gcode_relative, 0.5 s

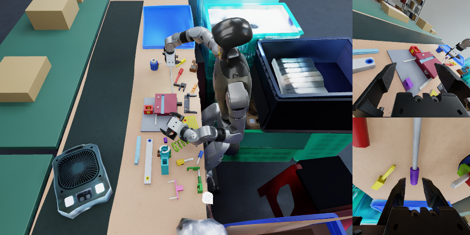R 238 -420 18, 1 -26 -96, 100 2 0, 33. L 271 84 86, 67 -70 -24, -57 -69 44, 82. Camera 260 737 948, -3 -61 -79, -100 5 0

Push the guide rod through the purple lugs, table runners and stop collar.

T1 G91 G1 X-0.1 Y-0.6 Z-0.8 A0.0 B-0.1 C0.2 S0.0
